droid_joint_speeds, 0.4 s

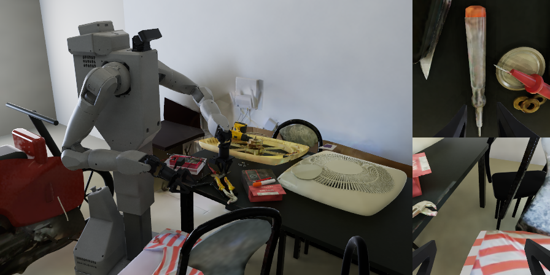R joints 31 -3 -2 126 -5 -27 -1, 438 -248 138, 92 -1 -39, -2 -100 -2, 89. L joints 44 50 -77 -102 -25 30 72, 470 176 32, 0 1 -100, -92 39 0, 29. Camera 978 -1608 907, -31 89 -34, 95 33 0

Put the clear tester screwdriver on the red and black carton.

[0.00, 0.00, 0.00, 0.00, 0.00, 0.00, 0.00, 0.01, -0.02, -0.04, 0.00, 0.09, 0.01, -0.02, -0.01, 0.67]
